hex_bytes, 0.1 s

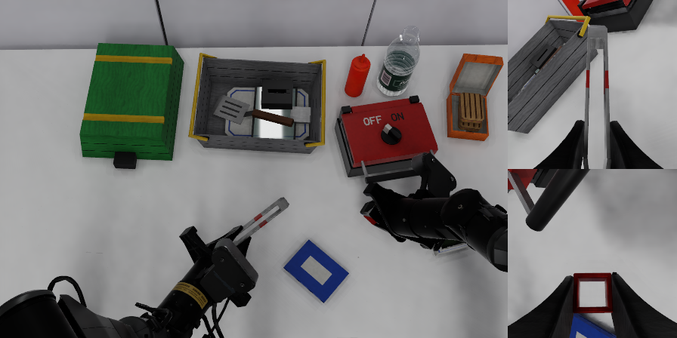R 200 854 319, -38 85 37, 73 52 -45, 25. L -23 827 270, 47 38 80, 59 54 -61, 16. Camera 924, 0 90 43, 100 0 0

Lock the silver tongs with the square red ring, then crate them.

7DC76D7D086A790883DC18537FB8387CA8728BBFFF
